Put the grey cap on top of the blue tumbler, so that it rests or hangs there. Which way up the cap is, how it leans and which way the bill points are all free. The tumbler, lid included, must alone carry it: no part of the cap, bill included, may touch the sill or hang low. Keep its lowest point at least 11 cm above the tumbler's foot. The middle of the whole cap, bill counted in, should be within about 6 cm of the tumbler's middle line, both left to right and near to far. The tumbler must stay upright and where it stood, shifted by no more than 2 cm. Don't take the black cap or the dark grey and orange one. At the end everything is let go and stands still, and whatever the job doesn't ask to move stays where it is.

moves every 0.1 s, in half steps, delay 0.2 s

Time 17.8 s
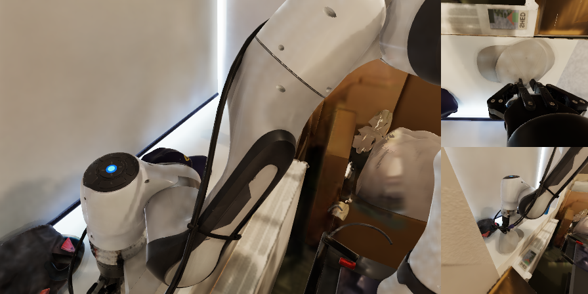C535 R453645330481598510454500411026e561516334

R531330538
R531358530
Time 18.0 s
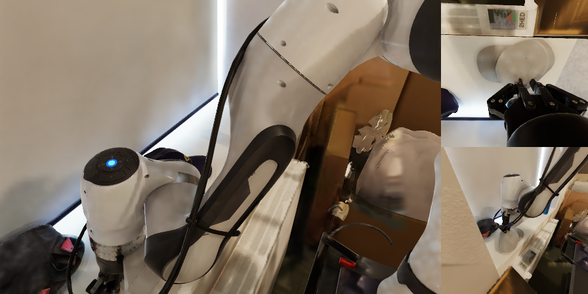C535 R452642331481598509454499411026e562515334

R542360537
R555374549
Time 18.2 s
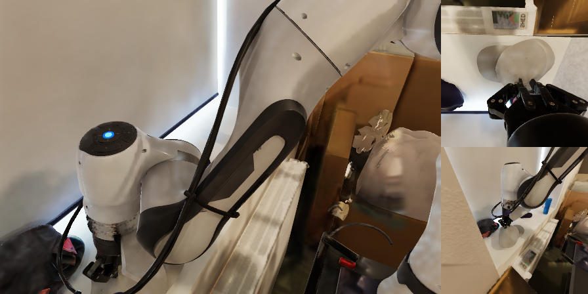C535 R453632335481598509454499411026e567511334

R567374565
R576374584
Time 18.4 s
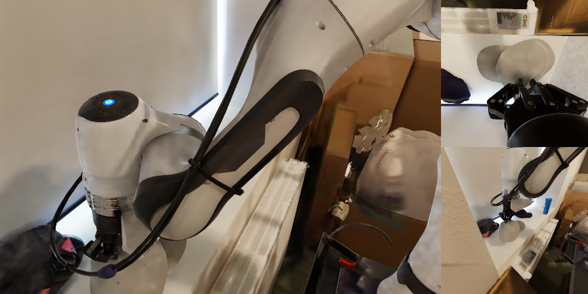C535 R454623338481598509454499411026e573508334

R584376594
R583394590
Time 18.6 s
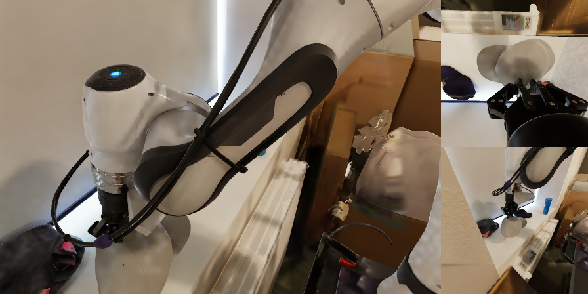C535 R457616343481598509454499411026e578505334

R577412580
R570426568
